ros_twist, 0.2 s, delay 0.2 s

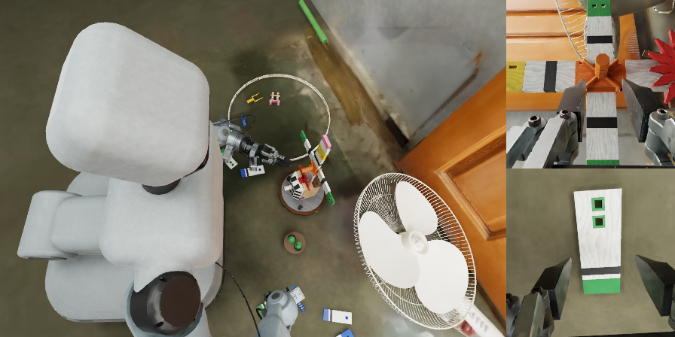R 231 -263 36, -5 -3 -100, 48 -88 1, 57. L 304 226 312, 90 -44 0, 0 0 -100, 31. Camera 159 -190 1290, 1 38 -93, 100 -3 0

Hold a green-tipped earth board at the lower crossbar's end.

right_twist: {linear: {x: 0.001, y: -0.001, z: -0.023}, angular: {x: 0.00, y: 0.00, z: 0.00}}
right_gripper: {position: 0.058}
left_twist: {linear: {x: 0.000, y: 0.000, z: 0.000}, angular: {x: 0.00, y: 0.00, z: 0.00}}
left_gripper: {position: 0.032}
